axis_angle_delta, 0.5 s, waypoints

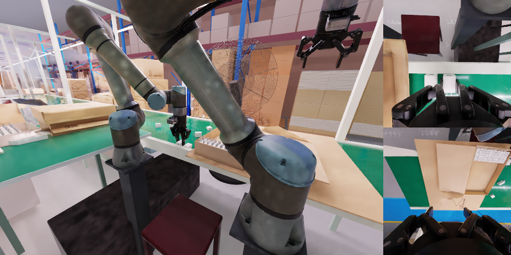R 369 -370 422, 47 -1 -88, 0 100 -1, 87. L 267 194 25, 0 0 -100, 0 100 0, 34. Camera -347 -287 380, 79 52 -32, 55 -84 -1

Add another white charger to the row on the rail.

right gripper: 8.8
left position: 0.6 0.7 3.0; rotation: 0.02 0.02 1.00 3.3; gripper: 6.0
